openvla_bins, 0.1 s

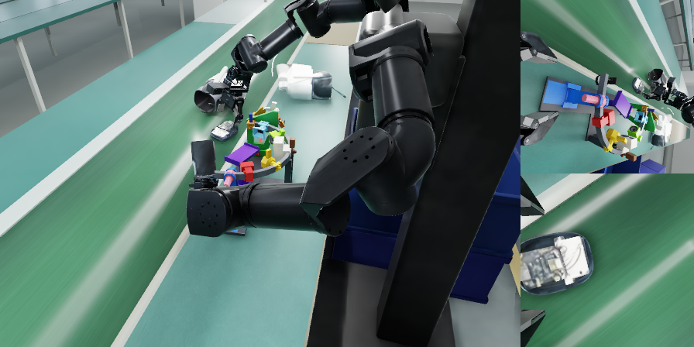R -138 -213 1580, -30 81 50, -62 -56 55, 106. L -116 55 946, -4 -2 100, 100 -7 4, 64. Camera 788, 0 -82 -57

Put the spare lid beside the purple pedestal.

128 128 128 128 128 128 255 128 128 128 128 128 128 152
